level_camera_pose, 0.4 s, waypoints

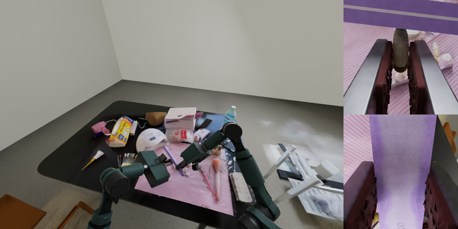R 40 520 281, -70 69 -21, -57 -71 -41, 19. L -7 536 313, 69 53 49, 58 0 -82, 7. Base. Camera 654, 0 61 79, 100 0 0
R510630320430569479443429459019 L498634328569553549558500418007 B500500500

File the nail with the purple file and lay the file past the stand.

R511630318430568480443429459000 L498634328569553549558500418000
